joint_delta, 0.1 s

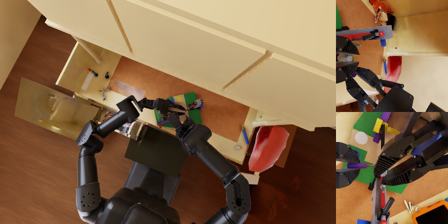R joints 71 -160 -74 -92 -117 66 -38, 521 -48 131, 47 -2 -88, 76 -49 42, 10. L joints -52 39 -52 -86 45 16 -45, 554 5 161, 20 -94 -27, -98 -21 0, 12. Camera 413 46 1126, 11 4 -99, 38 -93 0

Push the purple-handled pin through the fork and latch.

R501495502505500504501490 L500500500500500500500488
